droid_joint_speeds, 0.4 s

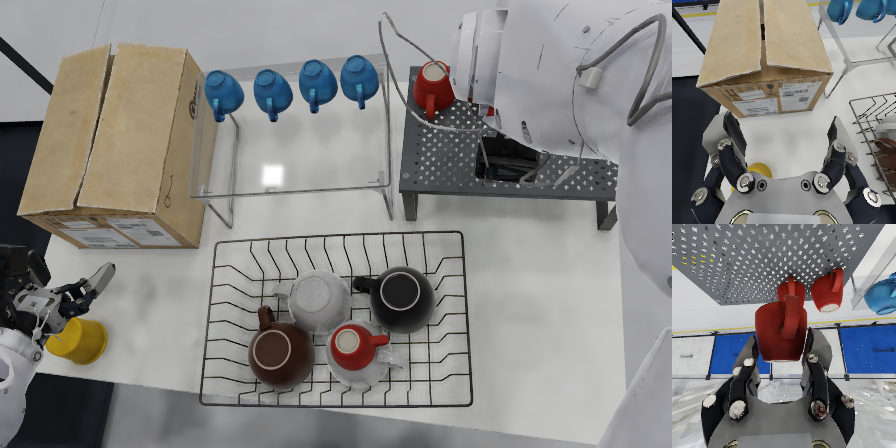R joints 57 -69 -73 -85 -106 -19 -9, 591 -283 276, 52 -7 -85, 15 99 2, 56. L joints 101 -72 -102 -120 72 -8 -20, 381 318 183, 90 -9 -42, -10 -99 0, 106. Camera 155 -209 887, 36 19 -91, 6 -98 -18

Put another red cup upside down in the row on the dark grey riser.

[-1.06, -0.07, 0.02, 1.77, -0.48, 1.20, -0.68, 0.71, 0.00, 0.00, 0.00, 0.00, 0.00, 0.00, 0.00, 0.00]
